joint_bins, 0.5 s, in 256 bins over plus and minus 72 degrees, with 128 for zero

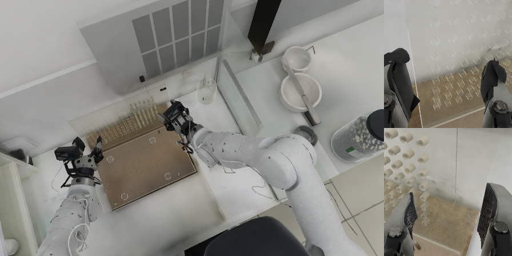R joints -145 95 106 -88 75 7 -46, 641 -31 200, 91 36 -19, 37 -93 1, 61. L joints 147 65 -97 -87 -50 -13 51, 639 258 206, 92 -37 -15, -36 -92 13, 61. Camera 212 55 1183, 31 -14 -94, -41 -91 0

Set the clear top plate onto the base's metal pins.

147 123 136 116 137 124 166 125 104 126 135 114 114 120 87 125
